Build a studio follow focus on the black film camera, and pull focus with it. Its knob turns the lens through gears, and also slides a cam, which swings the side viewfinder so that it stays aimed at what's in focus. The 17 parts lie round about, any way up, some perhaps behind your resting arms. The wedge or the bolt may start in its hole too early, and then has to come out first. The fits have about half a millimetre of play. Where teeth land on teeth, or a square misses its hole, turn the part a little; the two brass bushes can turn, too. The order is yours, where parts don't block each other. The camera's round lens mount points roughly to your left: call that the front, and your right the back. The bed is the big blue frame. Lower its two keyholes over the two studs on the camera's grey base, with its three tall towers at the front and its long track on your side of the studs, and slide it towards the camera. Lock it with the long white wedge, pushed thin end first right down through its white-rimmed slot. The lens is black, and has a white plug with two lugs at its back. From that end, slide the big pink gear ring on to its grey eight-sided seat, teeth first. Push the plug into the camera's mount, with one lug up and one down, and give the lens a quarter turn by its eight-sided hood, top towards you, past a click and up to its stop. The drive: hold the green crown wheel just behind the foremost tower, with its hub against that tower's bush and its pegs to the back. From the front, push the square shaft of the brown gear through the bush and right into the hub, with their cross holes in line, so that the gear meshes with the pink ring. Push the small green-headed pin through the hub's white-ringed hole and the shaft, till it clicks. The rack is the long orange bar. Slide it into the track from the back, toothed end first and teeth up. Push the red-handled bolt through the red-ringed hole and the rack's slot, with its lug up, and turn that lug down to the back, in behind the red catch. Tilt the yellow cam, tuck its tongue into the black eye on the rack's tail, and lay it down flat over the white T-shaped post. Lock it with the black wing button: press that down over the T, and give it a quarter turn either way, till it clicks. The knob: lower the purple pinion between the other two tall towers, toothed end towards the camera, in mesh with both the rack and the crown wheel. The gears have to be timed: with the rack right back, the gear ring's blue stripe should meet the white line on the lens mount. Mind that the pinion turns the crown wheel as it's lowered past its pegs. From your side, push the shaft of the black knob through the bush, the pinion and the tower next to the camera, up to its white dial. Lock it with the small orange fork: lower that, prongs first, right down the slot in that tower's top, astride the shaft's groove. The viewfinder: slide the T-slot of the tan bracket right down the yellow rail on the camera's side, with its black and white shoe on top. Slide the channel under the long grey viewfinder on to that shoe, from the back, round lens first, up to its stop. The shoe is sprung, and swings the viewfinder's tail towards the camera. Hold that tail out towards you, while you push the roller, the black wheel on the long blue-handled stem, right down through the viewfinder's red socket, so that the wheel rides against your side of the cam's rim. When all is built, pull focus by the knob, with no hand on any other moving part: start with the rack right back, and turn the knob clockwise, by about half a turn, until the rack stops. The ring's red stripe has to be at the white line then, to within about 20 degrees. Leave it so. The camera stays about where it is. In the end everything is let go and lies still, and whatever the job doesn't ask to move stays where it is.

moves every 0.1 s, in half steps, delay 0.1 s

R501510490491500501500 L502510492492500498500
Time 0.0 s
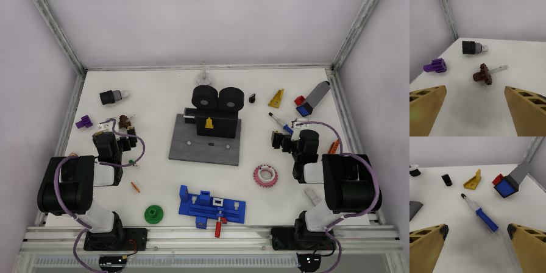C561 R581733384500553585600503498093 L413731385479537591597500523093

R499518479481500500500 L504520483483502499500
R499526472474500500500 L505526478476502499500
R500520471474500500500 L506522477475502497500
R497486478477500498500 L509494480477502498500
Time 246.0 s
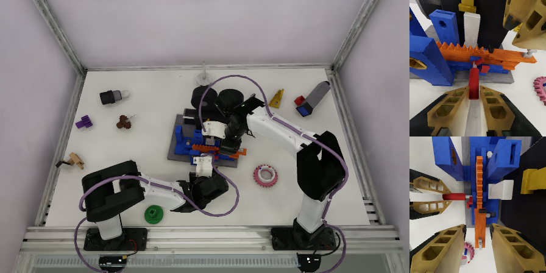C561 R517721364482598507516496599037 L502739349516552584598486489015

L477500501516494566490
L477498501516494566490
L477498501516494566490
L478496500516494566490
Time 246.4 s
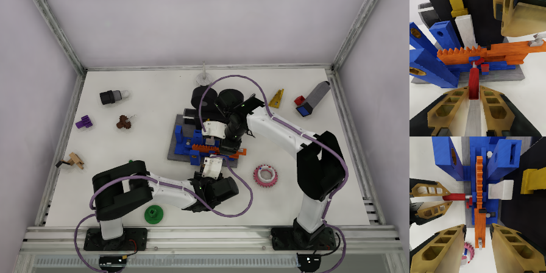C561 R517721364482598507516496599037 L501739350504551586599512488015

L478496500516496566490
L478494500518496567490
L478494500518498567490
L478492500518498567490
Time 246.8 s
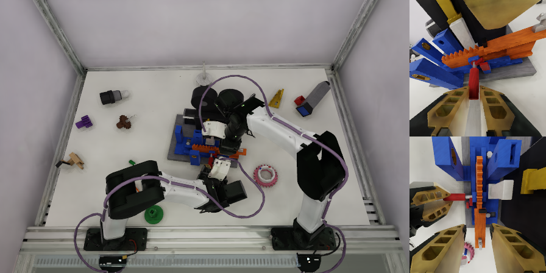C561 R517721364482598507516496599037 L500738350491547588592537489015

L480492499518498567490
L483492499516500566490
L490494499517500551490
L496498501514500536490
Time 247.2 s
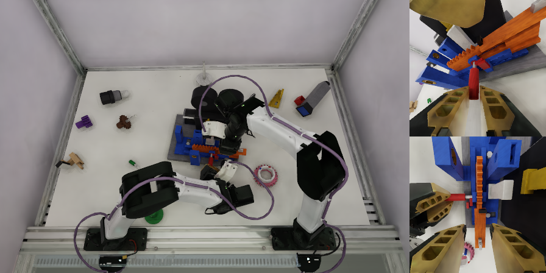C561 R517721364482598507516496599037 L499736350481541589580559490015

L501500502513500527490
L501500502512500518490
L500500500511500514490
L499500498510500512490
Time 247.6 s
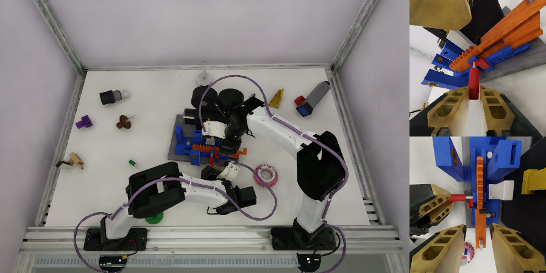C561 R517721364482598507516496599037 L499736350478538590574566491015

L499500498510500512490
L499500498510500512490
L499500498512500511490
R518484505508510495500 L500498500506500506490
